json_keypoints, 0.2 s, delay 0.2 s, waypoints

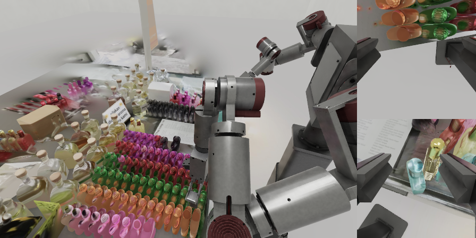R 388 -162 138, 56 33 -76, 50 -86 0, 54. L 308 462 182, -1 -1 -100, 0 -100 1, 82. Camera 229 789 715, 34 -72 -60, -91 -42 0
{"right": {"points": [321.3, -201.5, 229.6, 369.5, -130.5, 137.9, 406.7, -194.4, 137.8]}, "left": {"points": [309.9, 463.9, 302.4, 308.2, 411.4, 183.0, 308.5, 513.6, 181.8]}}

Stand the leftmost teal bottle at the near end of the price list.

{"right": {"points": [327.7, -196.5, 223.5, 378.7, -130.4, 131.9, 410.3, -184.2, 131.8]}, "left": {"points": [309.9, 463.7, 302.5, 308.4, 411.3, 183.0, 308.5, 513.6, 181.9]}}
